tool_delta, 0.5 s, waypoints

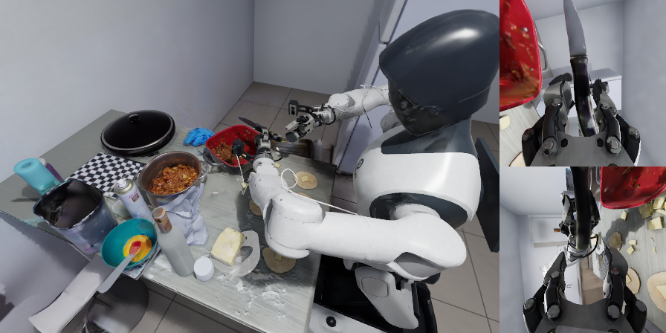R 155 574 748, -88 21 -42, 15 97 17, 59. L 54 579 764, 1 -8 100, 15 -99 -8, 31. Camera 1045, 0 71 70, 100 0 0

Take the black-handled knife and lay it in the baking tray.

R499497536501500500495 L500500500500500500469
